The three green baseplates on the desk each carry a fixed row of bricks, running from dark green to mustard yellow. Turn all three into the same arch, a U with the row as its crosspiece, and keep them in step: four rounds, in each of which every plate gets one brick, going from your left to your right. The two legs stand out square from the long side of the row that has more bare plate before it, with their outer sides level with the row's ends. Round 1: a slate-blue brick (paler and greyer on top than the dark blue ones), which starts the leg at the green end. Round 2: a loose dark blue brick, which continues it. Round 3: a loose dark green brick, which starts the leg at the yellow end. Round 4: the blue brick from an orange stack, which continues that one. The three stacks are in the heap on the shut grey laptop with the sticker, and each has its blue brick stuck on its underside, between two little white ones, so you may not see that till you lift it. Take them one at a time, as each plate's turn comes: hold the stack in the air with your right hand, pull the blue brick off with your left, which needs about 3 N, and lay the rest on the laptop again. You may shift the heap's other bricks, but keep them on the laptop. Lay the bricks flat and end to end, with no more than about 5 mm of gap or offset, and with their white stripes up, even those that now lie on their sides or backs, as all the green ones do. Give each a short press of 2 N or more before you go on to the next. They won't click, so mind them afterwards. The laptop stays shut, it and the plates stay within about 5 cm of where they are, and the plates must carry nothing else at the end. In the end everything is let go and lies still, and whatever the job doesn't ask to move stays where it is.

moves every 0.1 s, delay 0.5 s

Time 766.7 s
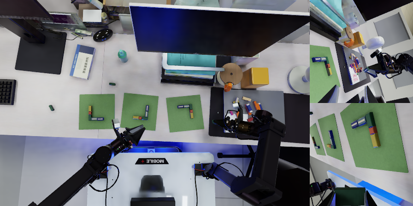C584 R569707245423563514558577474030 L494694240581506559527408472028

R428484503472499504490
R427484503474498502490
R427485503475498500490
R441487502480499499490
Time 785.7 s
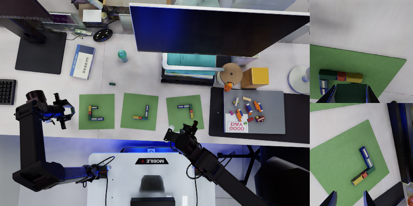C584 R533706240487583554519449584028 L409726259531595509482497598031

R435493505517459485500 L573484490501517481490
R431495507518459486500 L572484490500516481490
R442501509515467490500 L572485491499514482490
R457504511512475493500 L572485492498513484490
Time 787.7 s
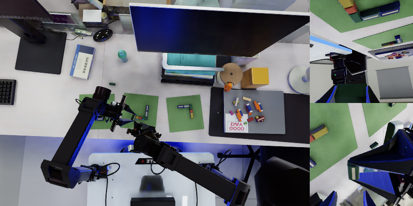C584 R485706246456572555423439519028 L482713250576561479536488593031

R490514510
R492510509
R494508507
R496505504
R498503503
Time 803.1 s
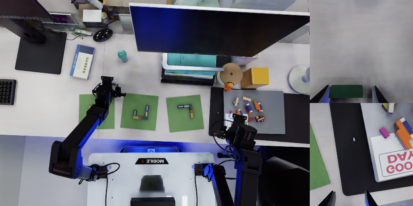C584 R590711239511591540598497479031 L449743297508571570599499489044

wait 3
R485495502502497504500 L500500500500500500460
R469490504503494508500 L500500500500500500460
R449483505505489515500 L500500500500500500471
R438480504506486520500 L501499500500500500471
R431479504505483524500 L501491496500501500471
R431478505504481527500 L501482491501502500490
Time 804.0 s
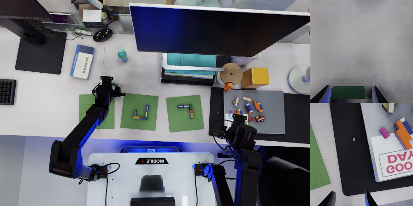C584 R589711239509591540598498481031 L449743297508571570599500489031

R430477506503478528500 L513467478504512499490
R429475506501476529500 L526458468506521498490
R429475506499475528500 L541458461509530497490
R429474505497475528500 L547462459511534497490
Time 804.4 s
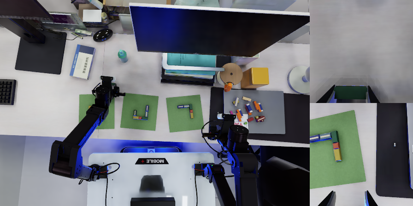C584 R570705241486588546599517498031 L449742297508571570599500489031

R429477504496476525500 L550466458514538497490
R429478503495476523500 L551465459517539497490
R443486503496482517500 L552465459520539497490
R456493502496488512500 L551465458521539496490
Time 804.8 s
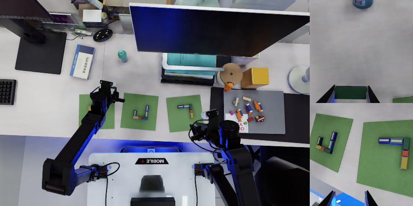C584 R541696244441573534581552528031 L455728287523565572596499470031

R477496500498495506500 L551464457523538495490
R491496499499498504500 L550463456523536495490
R498496500 L550463455523533495490
R499497499 L549464455522530495490
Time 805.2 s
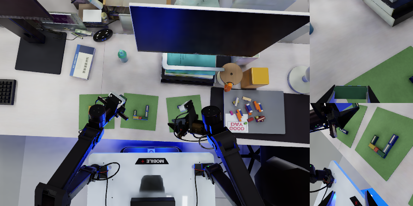C584 R516690245417555509553573544031 L473716272558551564573505431031

R500498498 L539471463517523495490
R500498498 L529476472512516496490
R500498499 L515484485507508497490
L507491493503504498490
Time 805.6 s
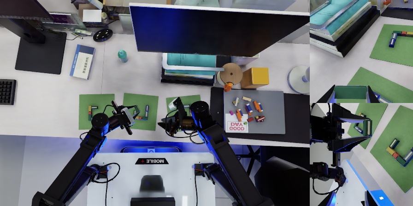C584 R510690245414551504548576544031 L489705259582534546542520411031

L502496498
L502497497
L502497497
L502497498
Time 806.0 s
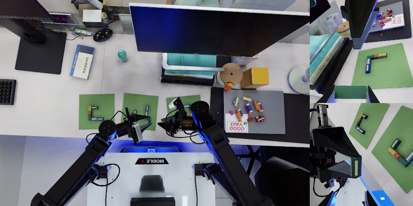C584 R510689245414550504547577544031 L502696247593522529519536409031

L502497498
L502498499
L501499499
hold
hold
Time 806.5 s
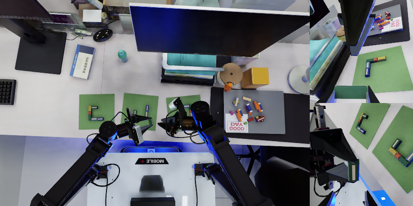C584 R510689245413550504546577544031 L502695246594521528519536409031

R493503501499500500500
R487507501498499501500
R482510502
R482512503498500500500
R485511503
R489510503
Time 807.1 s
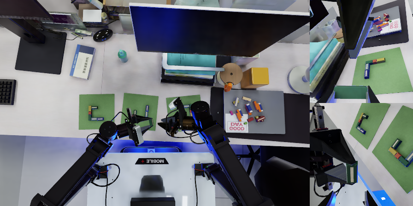C584 R509689245413550504546578543031 L503694246594521527518537409031

R493508503
R495506503
R498505503
R499505502
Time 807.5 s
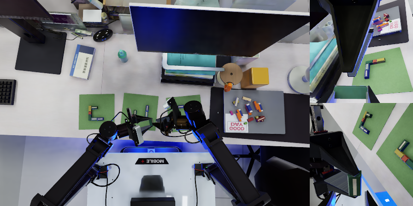C584 R503692245412548501544579542031 L503694246594521527518537409031

R500505502
R500504502
R500504502
R500504502
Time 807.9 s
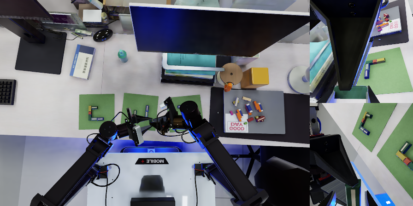C584 R501693245412548501544579542031 L503694246594521527518537409031

R500503501
hold
hold
hold
hold
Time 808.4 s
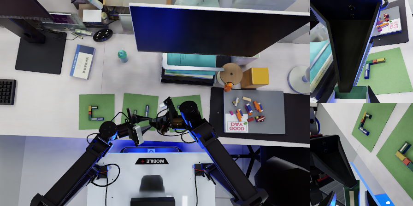C584 R501694246413549501545579542031 L503694246594521527518537409031

R500500500500500500469
R500499500500500500469
R500499500500500500482
R500500500500500500487
R500500500500500500487
